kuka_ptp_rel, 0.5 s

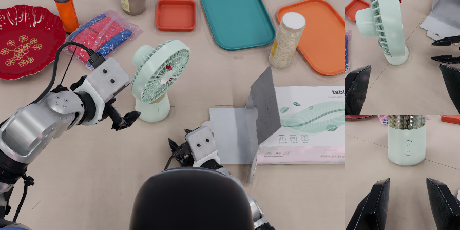R joints -24 -13 26 -3 18 25 0, 354 12 51, 79 55 -26, 57 -82 0, 39. L joints -65 71 -21 -18 -69 70 -14, 341 118 216, 62 -47 -63, -72 -66 -21, 77. Camera -60 14 815, 52 2 -85, 5 -100 1

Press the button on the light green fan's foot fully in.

R: GRIP(40.0)
L: PTP_REL {A1 -0.80, A2 0.02, A3 -0.24, A4 0.05, A5 -0.41, A6 0.84, A7 -0.15}
L: GRIP(77.8)
